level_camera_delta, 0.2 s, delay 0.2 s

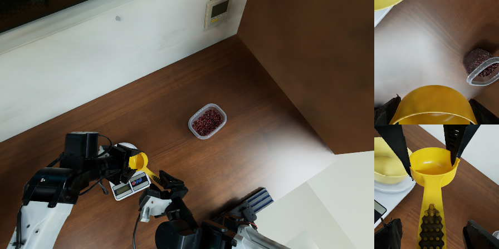R -95 542 -19, -57 43 70, 55 -44 71, 48. L -172 559 45, 49 84 23, 21 -38 90, 62. Camera 737, 0 96 29, 100 0 0

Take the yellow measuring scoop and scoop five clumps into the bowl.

R498501500500498500499 L500500500500500500459
